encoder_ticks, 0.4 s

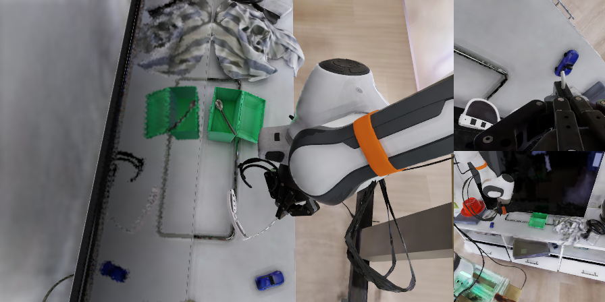R joints -9 22 11 -136 51 149 -96, 486 78 155, 2 47 -88, -79 55 27, 2. Camera 576 217 828, 8 -34 -94, -97 -23 1
1941,2296,2174,505,2633,3739,953,2

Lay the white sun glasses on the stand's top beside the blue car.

1928,2335,2282,474,2825,3842,698,0
